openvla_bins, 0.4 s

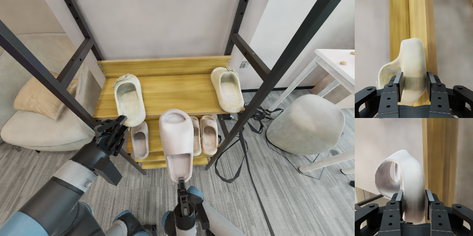R 14 228 467, -10 -99 -5, -9 -4 100, 25. L -176 20 416, 32 -66 68, -1 71 70, 29. Camera 1246, 0 -57 -82

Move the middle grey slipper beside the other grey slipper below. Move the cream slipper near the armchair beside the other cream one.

99 172 190 116 129 125 1 154 124 125 130 129 135 0
